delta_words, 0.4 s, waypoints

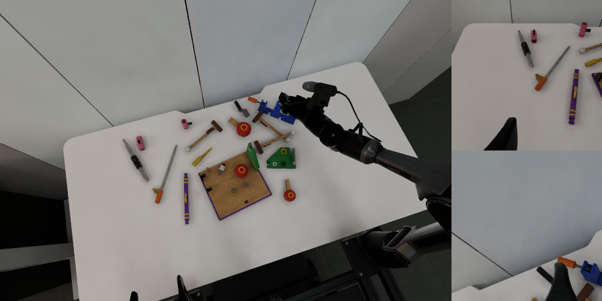R 200 659 381, -33 50 81, 90 43 10, 55. L -152 618 -132, -25 47 85, 95 -5 31, 100. Camera 916, 0 95 31, 100 0 0

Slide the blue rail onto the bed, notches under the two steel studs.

R right 24 down 125 away 28 cw 21 tipright 14 close 1
